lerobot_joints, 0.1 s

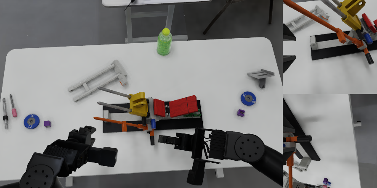R joints -25 -54 55 -109 60 -27 26, 365 -72 113, 29 67 -68, 1 71 70, 26. L joints -47 68 -80 -146 -17 63 -41, 378 179 193, 48 -20 -85, -84 17 -51, 28. Camera 154 25 1107, 37 -2 -93, -6 -100 0
{"right_j1.pos": -24.7, "right_j2.pos": -54.4, "right_j3.pos": 55.0, "right_j4.pos": -109.5, "right_j5.pos": 59.6, "right_j6.pos": -26.6, "right_j7.pos": 25.7, "right_grip.pos": 24, "left_j1.pos": -46.9, "left_j2.pos": 67.8, "left_j3.pos": -79.8, "left_j4.pos": -146.4, "left_j5.pos": -17.0, "left_j6.pos": 63.0, "left_j7.pos": -40.8, "left_grip.pos": 26}

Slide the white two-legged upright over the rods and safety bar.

{"right_j1.pos": -24.8, "right_j2.pos": -54.4, "right_j3.pos": 55.0, "right_j4.pos": -109.5, "right_j5.pos": 59.6, "right_j6.pos": -26.6, "right_j7.pos": 25.7, "right_grip.pos": 24, "left_j1.pos": -44.6, "left_j2.pos": 66.5, "left_j3.pos": -66.0, "left_j4.pos": -132.1, "left_j5.pos": 1.7, "left_j6.pos": 57.7, "left_j7.pos": -39.6, "left_grip.pos": 31}
